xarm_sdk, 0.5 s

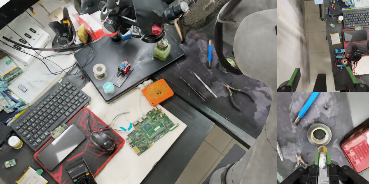R 263 -691 88, 1 -1 -100, -20 -98 0, 18. L 347 236 387, 47 3 -88, 0 -100 -3, 91. Camera 136 -3 958, 31 -32 -89, -72 -70 0
right.set_servo_cartesian([262.6, -690.9, 88.1, 179.8, -0.4, -11.8])
right.set_gripper_position(167)
left.set_servo_cartesian([347.0, 236.0, 387.2, -178.0, -28.3, -1.1])
left.set_gripper_position(850)

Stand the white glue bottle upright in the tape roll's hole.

right.set_servo_cartesian([290.6, -689.1, 68.1, 179.9, -0.1, -12.0])
right.set_gripper_position(0)
